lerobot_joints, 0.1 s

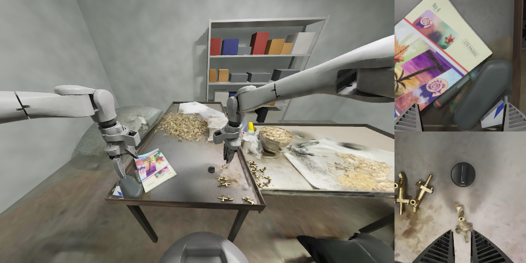R joints 65 -33 -129 -100 41 -37 56, 514 -143 68, 0 1 -100, 97 22 0, 23. L joints -84 79 141 -118 -10 32 -78, 434 366 121, 0 0 -100, -100 6 0, 110. Base. Camera 49 25 573, 84 0 -54, 0 -100 -1
{"right_j1.pos": 64.7, "right_j2.pos": -33.1, "right_j3.pos": -128.7, "right_j4.pos": -99.9, "right_j5.pos": 40.7, "right_j6.pos": -36.9, "right_j7.pos": 55.6, "right_grip.pos": 19, "left_j1.pos": -84.4, "left_j2.pos": 78.6, "left_j3.pos": 141.3, "left_j4.pos": -118.2, "left_j5.pos": -10.2, "left_j6.pos": 31.6, "left_j7.pos": -77.6, "left_grip.pos": 92, "forward.pos": 0.0, "left.pos": 0.0, "turn_left.pos": 0.0}

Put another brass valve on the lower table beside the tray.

{"right_j1.pos": 64.6, "right_j2.pos": -32.8, "right_j3.pos": -128.5, "right_j4.pos": -100.1, "right_j5.pos": 40.6, "right_j6.pos": -37.7, "right_j7.pos": 55.4, "right_grip.pos": 20, "left_j1.pos": -84.4, "left_j2.pos": 78.6, "left_j3.pos": 141.3, "left_j4.pos": -118.2, "left_j5.pos": -10.2, "left_j6.pos": 31.6, "left_j7.pos": -77.6, "left_grip.pos": 91, "forward.pos": 0.0, "left.pos": 0.0, "turn_left.pos": 0.0}
